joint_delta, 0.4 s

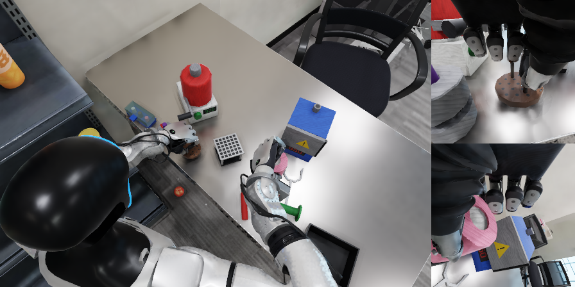R joints -17 -94 23 -35 -60 18 26, 300 -258 152, 23 -47 -85, -92 -39 -3, 64, tips 4 -64 140, 1 -151 136, 15 -88 86, 26 -92 78, 38 -100 70. L joints -51 39 -47 -6 43 13 -32, 318 -7 40, -17 -21 -96, 85 -52 -4, 5, tips 9 94 126, 8 114 125, 11 95 81, 26 99 78, 41 102 69. Camera 1 -184 781, 43 13 -89, 28 -96 0

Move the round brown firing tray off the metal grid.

R500500500500500500500480t500500500i500500500 L507501499502506494518495t500499500i500500500
